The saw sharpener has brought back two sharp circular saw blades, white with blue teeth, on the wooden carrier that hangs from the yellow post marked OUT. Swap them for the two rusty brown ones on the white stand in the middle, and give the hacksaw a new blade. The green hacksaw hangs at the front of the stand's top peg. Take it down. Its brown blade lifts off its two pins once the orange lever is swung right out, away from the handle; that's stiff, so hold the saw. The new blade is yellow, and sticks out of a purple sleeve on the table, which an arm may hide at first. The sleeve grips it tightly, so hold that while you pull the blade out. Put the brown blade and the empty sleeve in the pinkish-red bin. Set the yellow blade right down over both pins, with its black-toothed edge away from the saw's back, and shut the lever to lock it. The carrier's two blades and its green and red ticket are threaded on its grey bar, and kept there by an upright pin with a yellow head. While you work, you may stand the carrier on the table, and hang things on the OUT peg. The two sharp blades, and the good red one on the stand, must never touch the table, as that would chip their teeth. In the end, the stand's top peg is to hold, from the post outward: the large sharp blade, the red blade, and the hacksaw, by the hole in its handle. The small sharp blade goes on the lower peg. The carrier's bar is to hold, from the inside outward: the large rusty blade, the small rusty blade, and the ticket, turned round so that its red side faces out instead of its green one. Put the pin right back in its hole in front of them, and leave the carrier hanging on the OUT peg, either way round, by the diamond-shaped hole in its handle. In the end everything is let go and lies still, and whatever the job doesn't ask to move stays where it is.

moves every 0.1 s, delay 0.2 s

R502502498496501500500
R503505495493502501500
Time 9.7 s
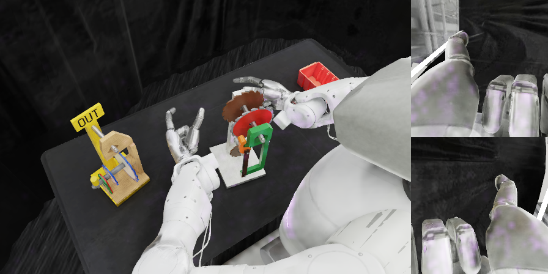C556 R527686422402489484519444419095e645646396 L489685396539483590425550542095e483653274

R508511490484505502492
R511515486476507503492e516518489
R514520482470508503488e519521486
R516523479466510503491
R517523477464510503488
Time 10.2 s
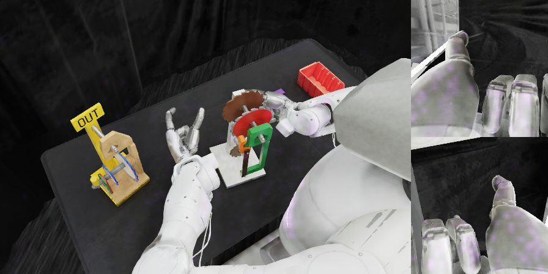C556 R532693415402482499515419443081e650650393 L489685396539483590425550542095e483653274

R517522477464509503492
R518520477464509502488
R519520476464509502491
R520519475464510502488e520511484
R520518475464511502491e520509483
